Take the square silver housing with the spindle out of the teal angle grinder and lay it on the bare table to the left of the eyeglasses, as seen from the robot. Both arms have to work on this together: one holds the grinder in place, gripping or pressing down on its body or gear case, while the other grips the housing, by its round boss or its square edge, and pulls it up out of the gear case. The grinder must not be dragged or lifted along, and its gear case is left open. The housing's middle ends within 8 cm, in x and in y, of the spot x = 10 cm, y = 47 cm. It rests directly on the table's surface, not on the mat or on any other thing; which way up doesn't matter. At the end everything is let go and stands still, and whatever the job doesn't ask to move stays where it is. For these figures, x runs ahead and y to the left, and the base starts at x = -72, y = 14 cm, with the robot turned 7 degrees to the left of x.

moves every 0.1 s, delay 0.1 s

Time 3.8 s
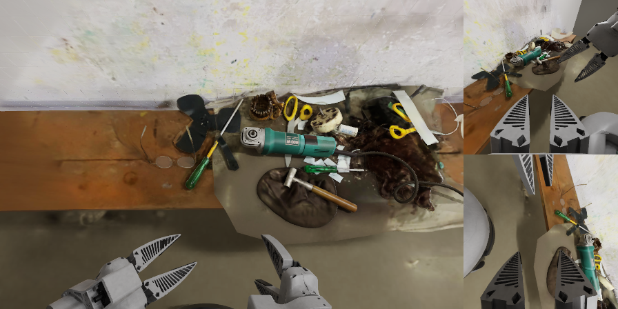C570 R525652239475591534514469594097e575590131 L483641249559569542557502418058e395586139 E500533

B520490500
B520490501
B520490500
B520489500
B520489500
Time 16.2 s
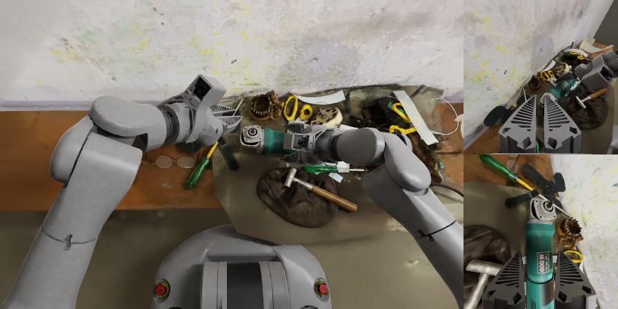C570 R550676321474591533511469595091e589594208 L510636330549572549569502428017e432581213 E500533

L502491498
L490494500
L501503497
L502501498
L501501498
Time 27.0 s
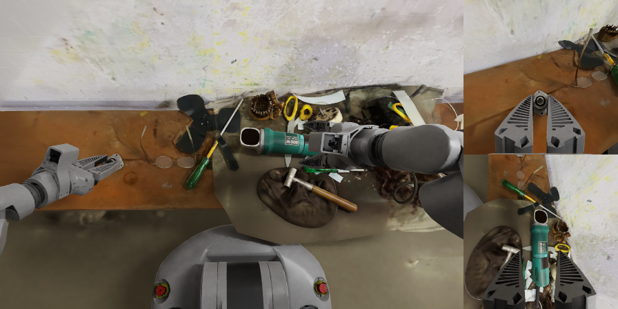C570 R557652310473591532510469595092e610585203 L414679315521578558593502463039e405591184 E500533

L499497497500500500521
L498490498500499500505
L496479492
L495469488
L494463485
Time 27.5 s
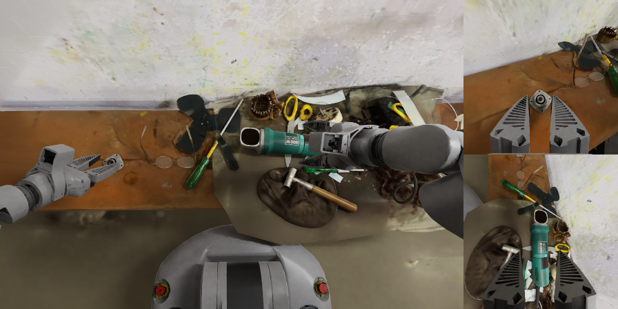C570 R557652310473591532510469595092e610585203 L413672313520579558593502464059e403590180 E500533

L494461483
L495467485
L496475488
L499487493
L501495497
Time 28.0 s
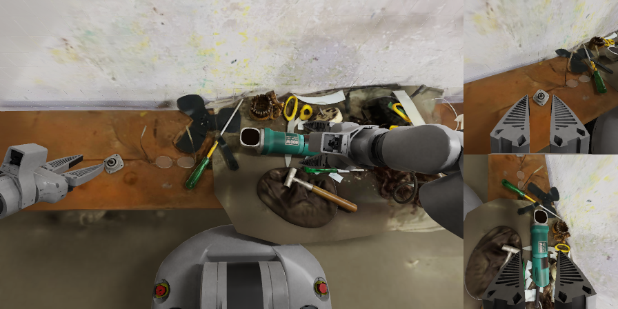C570 R557652310473591532510469595092e610585203 L410658307520579558593503464059e398587174 E500533

L503498499
L502498499
L502498500
L502498500
hold
hold
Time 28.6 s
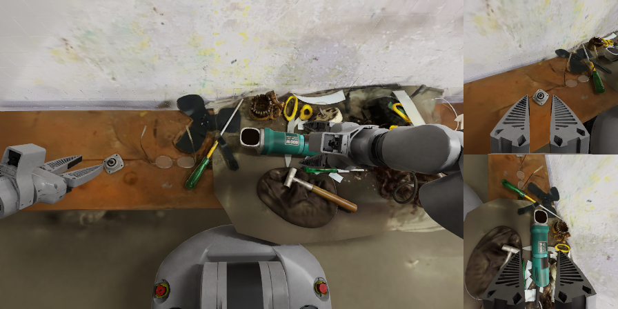C570 R557652310473591532510469595092e610585203 L410658307521579558593502464059e398586174 E500533

hold
hold
hold
hold
hold
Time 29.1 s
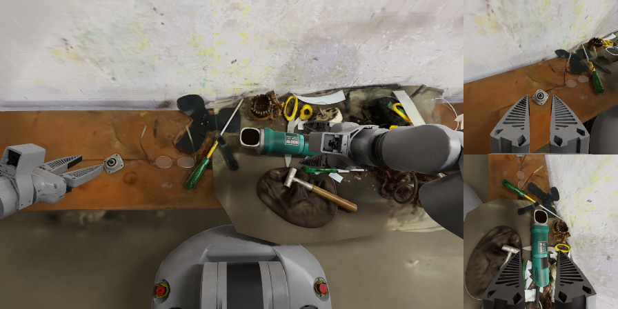C570 R557652310473591532510469595092e610585203 L410658307521579558593502464059e398586174 E500533

hold
hold
hold
hold
hold
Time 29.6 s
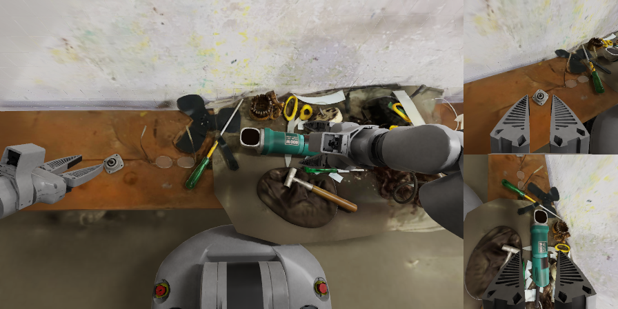C570 R557652310473591532510469595092e610585203 L410658307521579558593502464059e398586174 E500533

hold
hold
hold
hold
hold
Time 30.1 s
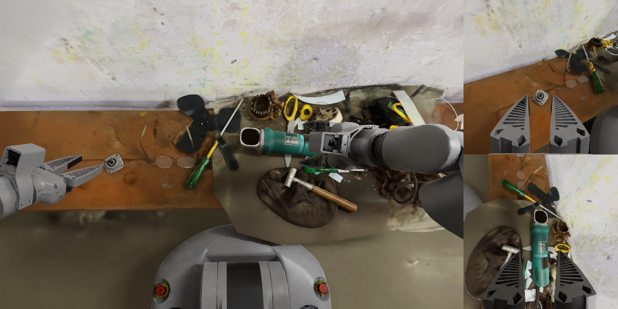C570 R557652310473591532510469595092e610585203 L410658307521579558593502464059e398586174 E500533

done
